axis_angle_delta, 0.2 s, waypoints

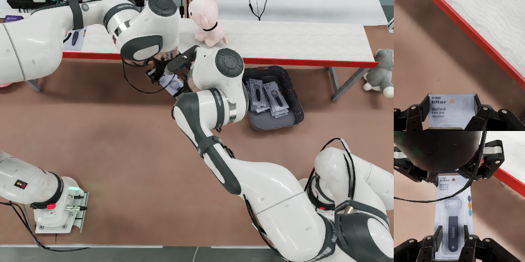R 305 8 336, 35 32 -88, 68 -74 0, 38. L 383 82 314, 13 9 -99, 68 -73 2, 68. Camera -165 -25 1075, 40 -2 -92, 0 -100 2

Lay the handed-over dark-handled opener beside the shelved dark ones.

right position: -0.4 -0.4 0.2; rotation: 0.63 -0.76 0.13 0.1; gripper: 4.0
left position: 0.6 0.6 0.2; rotation: 1.00 0.04 0.01 0.4; gripper: 2.9
